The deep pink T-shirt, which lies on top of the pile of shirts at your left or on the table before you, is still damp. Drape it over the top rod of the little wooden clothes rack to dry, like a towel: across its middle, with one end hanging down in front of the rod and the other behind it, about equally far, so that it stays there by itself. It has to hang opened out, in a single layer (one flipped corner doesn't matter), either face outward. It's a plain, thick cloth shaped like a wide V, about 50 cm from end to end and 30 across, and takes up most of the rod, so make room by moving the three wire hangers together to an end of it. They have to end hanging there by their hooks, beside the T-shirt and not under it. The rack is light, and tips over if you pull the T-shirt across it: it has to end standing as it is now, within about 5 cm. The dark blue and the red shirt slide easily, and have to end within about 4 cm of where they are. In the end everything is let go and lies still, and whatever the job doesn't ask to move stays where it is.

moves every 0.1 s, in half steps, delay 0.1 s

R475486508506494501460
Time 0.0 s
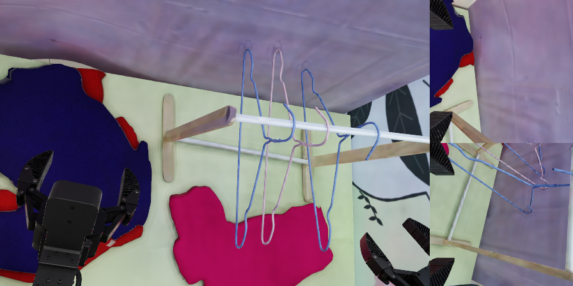C567 R636646249479558579597500525106e627607119 L497648273515559579598499482105e469634155

R450470516511490504460
R438466517511488506460e523478493
R438466517511486506460e535470493
R437470513511484504460
R440470515511488504460
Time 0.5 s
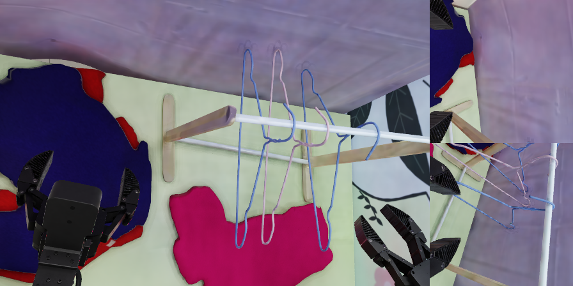C567 R622638253469549582594501535048e631604118 L497648273515559579598499482105e469634155

R438468517513488504460e537482505
R436462520513486506467e552478509
R437472513509486505479
R438476515511488504493
R430474518511486504500e540504524
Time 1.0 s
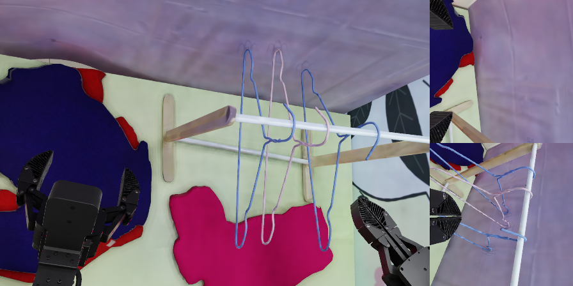C567 R607630258459539582589500545000e639602121 L497648273515559579598499482105e469634155

R434478516509488505500e547504528
R429488514509488505500
R425496513507490505500
R427498513505492505500
R427498513505492503500
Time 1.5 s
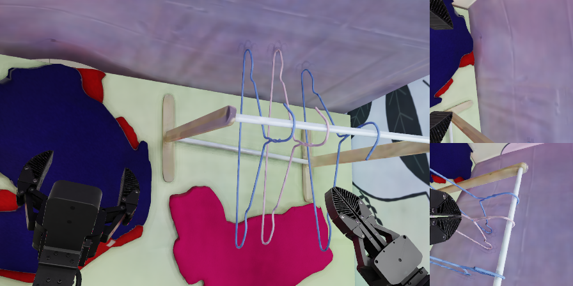C567 R593628262452533581586500551000e646606128 L497648273515559579598499482105e469634155

R423496513505490505500e535532558
R425496513505490505500e533530560
R427500513505490503500
R427498513505490503500
R431496512505490503500
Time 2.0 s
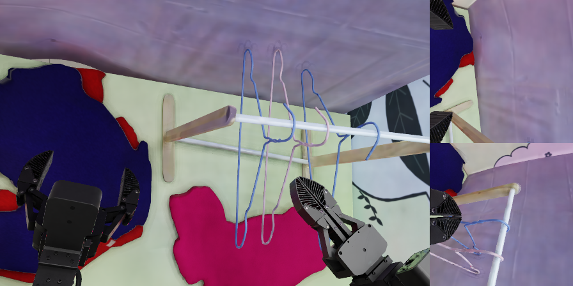C567 R575627265445528579582500557000e651614140 L497648273515559579598499482105e469634155

R457498508505494503500
R467500507502496502500
R467502507502496502500e505516536
R467498507e507516535
R472500504502496502500
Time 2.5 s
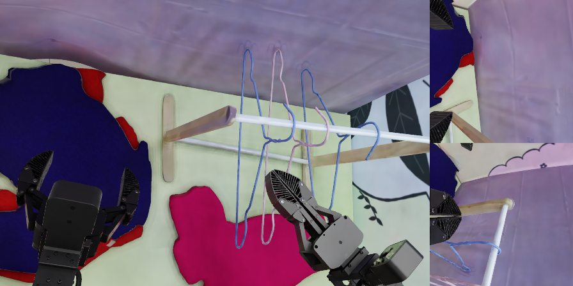C567 R564627267441524577580500561000e651621149 L497648273515559579598499482105e469634155

R476500504
R482500505
R486500504500498500500
R488500504
R488500504
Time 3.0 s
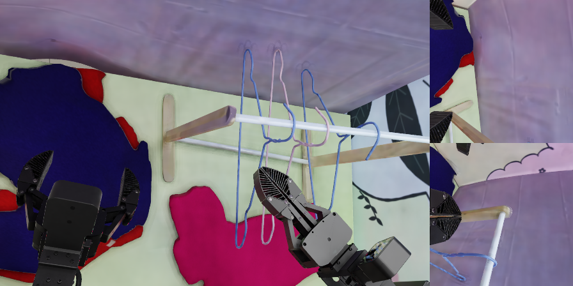C567 R560627268439523576578500562000e651623154 L497648273515559579598499482105e469634155

R488500504502498502500e508502515
R490500503e511500517
R494504501
hold
hold
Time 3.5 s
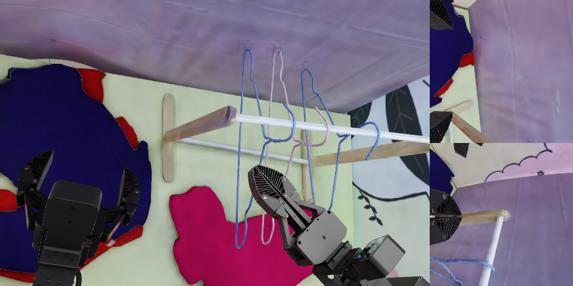C567 R557627268438522576578500563000e652624157 L497648273515559579598499482105e469634155

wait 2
R498504531
R495508559
R497500559
R492502556
R487510561
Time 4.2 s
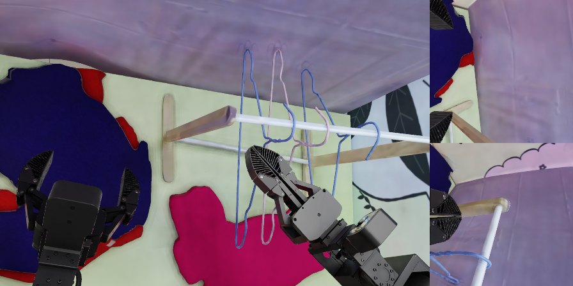C567 R557629278439523576578500563000e648629164 L497648273515559579598499482105e469634155

R508516555500508500500
R531516546500514500500
R553520533500520500500
R567522529500522500500
R546518513498514500500
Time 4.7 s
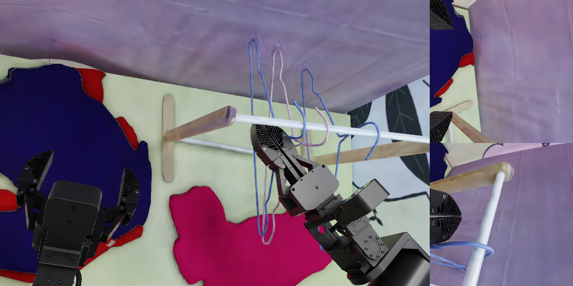C567 R565633290448523582585500553000e645632168 L497648273515559579598499482105e469634155

R550516513498516500500
R563514517500522502500
R548514513500516500500
R552510507498516500500
R566502506500520500500
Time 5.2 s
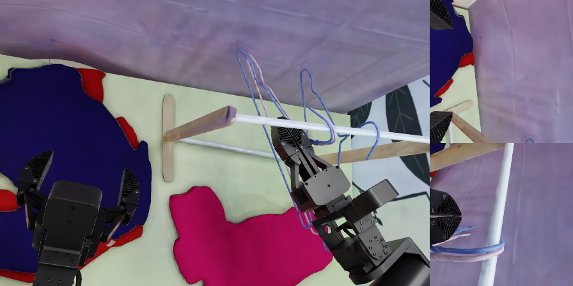C567 R576636293459523588591500542000e644631163 L497648273515559579598499482105e469634155

R555500504500516500500
R555500504500514500500
R568498506500518502500
R557498504500516500500e482500476
R555500504500516500500e480502477
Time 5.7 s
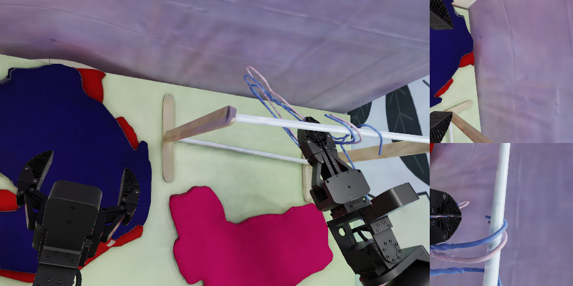C567 R591637294472523593596500529000e643630157 L497648273515559579598499482105e469634155

R565498505500520502500
R557500504500516500500
R557502502500514500500
R567500504500518500500
R553502502500514500500
